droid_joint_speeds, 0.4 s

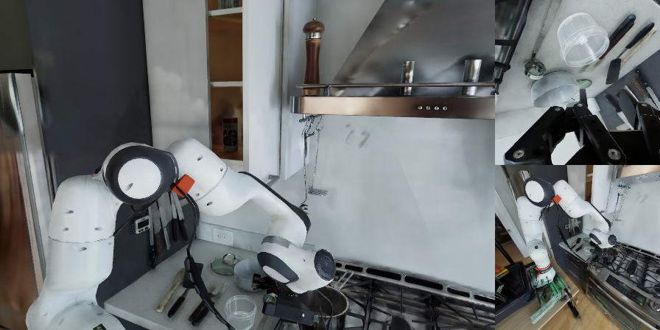R joints -5 10 -31 -130 63 112 -107, 504 -136 214, 38 66 -65, -60 71 38, 43. Camera -279 -543 823, 84 49 -23, 51 -86 0

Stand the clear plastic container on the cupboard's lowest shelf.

[0.17, 0.05, 0.26, -0.40, 0.90, 0.58, -1.13, 0.53]
